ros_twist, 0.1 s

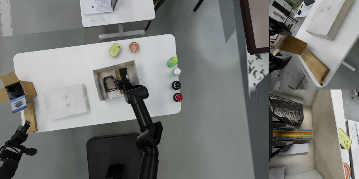R 625 -163 56, 42 25 -87, 13 -97 -21, 38. L 394 458 184, 70 3 -71, -40 85 -35, 60. Camera 470 -233 1366, 6 -2 -100, -11 -99 1

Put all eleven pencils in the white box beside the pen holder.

right_twist: {linear: {x: 0.002, y: 0.000, z: 0.005}, angular: {x: 0.00, y: 0.00, z: 0.00}}
right_gripper: {position: 0.038}
left_twist: {linear: {x: 0.000, y: 0.000, z: 0.000}, angular: {x: 0.00, y: 0.00, z: 0.00}}
left_gripper: {position: 0.060}
